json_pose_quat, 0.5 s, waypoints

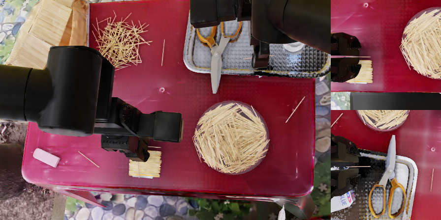R 512 -133 37, -1 16 -99, 100 10 0, 15. L 317 96 19, 0 0 -100, -100 3 0, 4. Camera 151 -197 875, 26 27 -93, 8 -96 -26
{"right": {"position": [0.512, -0.133, 0.037], "rotation": [0.059, -0.669, -0.739, -0.054], "gripper": 0.015}, "left": {"position": [0.317, 0.096, 0.019], "rotation": [0.002, 0.695, -0.719, 0.001], "gripper": 0.004}}

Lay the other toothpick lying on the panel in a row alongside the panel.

{"right": {"rotation": [0.058, -0.669, -0.739, -0.054], "gripper": 0.014}, "left": {"position": [0.312, 0.098, 0.028], "rotation": [0.001, 0.746, -0.666, 0.002], "gripper": 0.015}}
